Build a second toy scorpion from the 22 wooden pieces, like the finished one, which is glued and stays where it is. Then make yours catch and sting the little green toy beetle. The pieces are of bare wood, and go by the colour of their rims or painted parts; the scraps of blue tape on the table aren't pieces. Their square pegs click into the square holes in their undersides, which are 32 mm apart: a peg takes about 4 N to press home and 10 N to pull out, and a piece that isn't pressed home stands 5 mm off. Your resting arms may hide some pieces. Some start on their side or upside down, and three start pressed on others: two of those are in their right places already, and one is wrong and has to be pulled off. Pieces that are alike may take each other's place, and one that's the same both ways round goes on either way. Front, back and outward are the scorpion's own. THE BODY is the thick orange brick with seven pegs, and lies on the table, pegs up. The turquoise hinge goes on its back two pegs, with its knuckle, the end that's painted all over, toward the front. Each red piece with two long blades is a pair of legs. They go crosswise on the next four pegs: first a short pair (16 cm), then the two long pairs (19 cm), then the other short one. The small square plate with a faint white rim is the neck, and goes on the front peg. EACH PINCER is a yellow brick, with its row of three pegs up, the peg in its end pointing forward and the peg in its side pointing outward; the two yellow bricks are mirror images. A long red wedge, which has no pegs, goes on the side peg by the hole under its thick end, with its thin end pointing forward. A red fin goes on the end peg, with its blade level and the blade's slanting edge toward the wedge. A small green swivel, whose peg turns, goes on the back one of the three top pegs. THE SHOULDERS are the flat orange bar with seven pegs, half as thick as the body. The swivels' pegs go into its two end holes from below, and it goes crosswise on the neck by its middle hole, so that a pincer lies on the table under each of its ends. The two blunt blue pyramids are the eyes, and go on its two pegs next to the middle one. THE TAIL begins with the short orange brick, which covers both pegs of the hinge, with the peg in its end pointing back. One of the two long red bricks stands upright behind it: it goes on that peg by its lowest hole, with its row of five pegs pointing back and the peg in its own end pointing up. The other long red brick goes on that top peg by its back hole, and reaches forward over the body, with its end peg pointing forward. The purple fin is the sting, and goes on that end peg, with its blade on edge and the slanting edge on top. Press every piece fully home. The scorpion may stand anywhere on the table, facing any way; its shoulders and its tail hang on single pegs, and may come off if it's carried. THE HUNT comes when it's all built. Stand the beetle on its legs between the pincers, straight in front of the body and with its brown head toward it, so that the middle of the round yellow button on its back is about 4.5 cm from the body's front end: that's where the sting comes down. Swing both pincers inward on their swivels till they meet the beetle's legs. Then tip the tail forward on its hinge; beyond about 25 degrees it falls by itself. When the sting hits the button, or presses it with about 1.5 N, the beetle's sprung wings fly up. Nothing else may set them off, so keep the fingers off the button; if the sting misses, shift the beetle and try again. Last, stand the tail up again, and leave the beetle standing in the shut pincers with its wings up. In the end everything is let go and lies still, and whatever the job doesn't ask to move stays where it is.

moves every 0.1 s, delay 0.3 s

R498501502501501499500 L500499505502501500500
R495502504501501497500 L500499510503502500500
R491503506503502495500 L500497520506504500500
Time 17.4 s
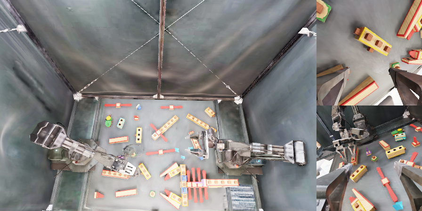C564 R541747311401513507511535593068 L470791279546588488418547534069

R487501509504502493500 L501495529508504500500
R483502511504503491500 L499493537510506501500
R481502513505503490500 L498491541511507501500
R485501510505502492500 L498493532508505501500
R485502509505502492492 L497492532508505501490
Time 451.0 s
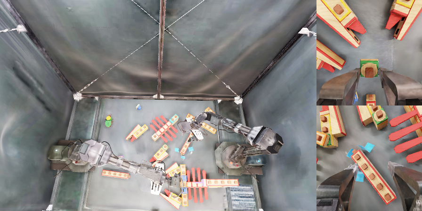C564 R544780327453581464465520591047 L503787272497600500515500599030

R490494512494507503500 L504492534500490499490
R490494512494507503500 L502493534500489499490
R488493514493508504500 L500493535500489499490
R487492518491510505500 L500492542500487499490
R491494513493507503500 L501493534499489499490
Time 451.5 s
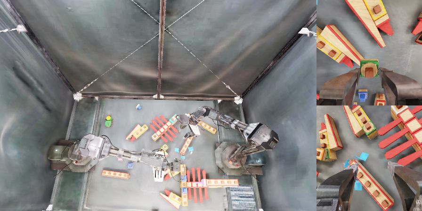C564 R539778332446575462475529592047 L504786286497600500502500600030

R490492515494507504500 L499494534500489498490
R490492517493508505500 L496495536500489499490
R488491522492510506500 L496495541500487499490
R492493516494507504500 L497494534500489499490
R493492515495506504500 L495494534500489498490
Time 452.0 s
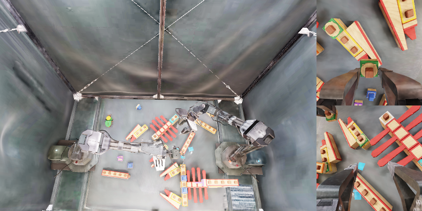C564 R535775338437568461484538591047 L503785299497600500488500599030

R492491517494507505500 L493494535500489498490
R490490522493509506500 L492494541500487498490
R494493517495506504500 L494495532500489499490
R495493516495506504500 L492496533500489499490
R494492519495506505500 L489496533500489499490
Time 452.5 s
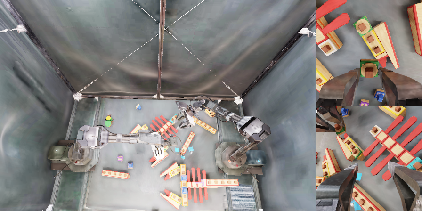C564 R531773346429559463492546588047 L501785313498600499473500596030

R493491521494507506500 L488496536500488499490
R495491523494508506500 L486496541500486499490
R495490524494508507500 L483496542500485499490
R496491520495507506500 L486496534500488499490
R496493521495507506500 L484496533500488499490
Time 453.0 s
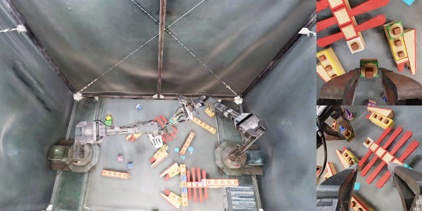C564 R528770354421551466498553585047 L497785328498600499459500591030

R496493523495507506500 L482497534500487499490
R498494517497505505500 L487497525500490499490
R499497517497505505500 L486499527501490499490
R499501518497505505500 L485501527501489499490
R499500514499504504500 L488501520500492499490
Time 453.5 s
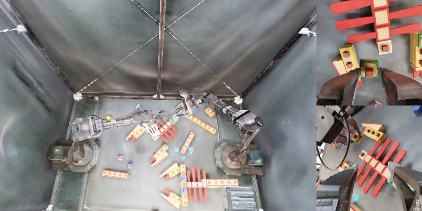C564 R527769364414542471503561579047 L490784342498600499444500583030

R500505508500502503500 L489505519500492499490
R499509504 L490509516500493499490
R500508503 L492508513500495500490
R501507501 L495508509500496499490
R501506501 L497511506
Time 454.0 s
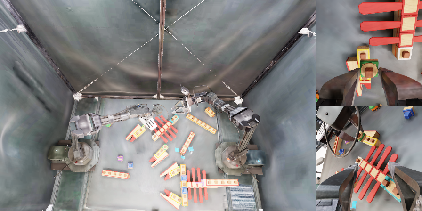C564 R526771369411537474505564576047 L485787351498600499435500576030

R501506500 L498512503
R502505500 L497509503
R502504499 L498509503
R502503498 L498511503
R502503499 L498512503
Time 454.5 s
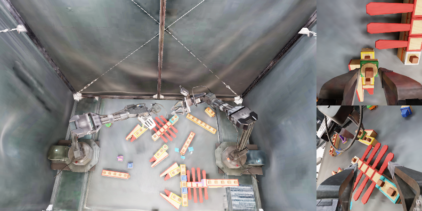C564 R526775370411537474505564577047 L483790353500600499433501574030

R502503498 L498511503
R502501499 L498510503
R502500498 L497510504
R502500498 L497508503
R502500498 L497506503
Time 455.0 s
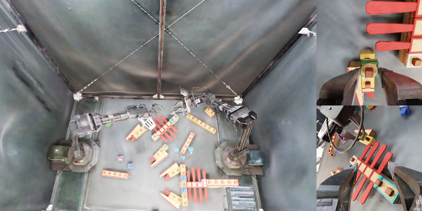C564 R526776370411537475505564577047 L484793353500600499433501574030

R502500498 L498505503
R502499498 L498505503
R502499498 L498504503
R501499499 L498503502
R501498500 L497505502
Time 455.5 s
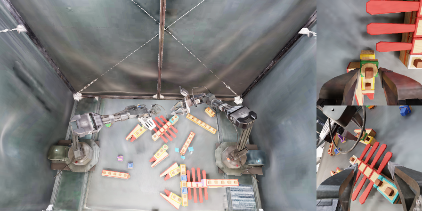C564 R526777370411537475505564577047 L483794353500600499433501574030

R501497499 L498504502
R501498499 L498503501
R501498499
R501497500
R500497500
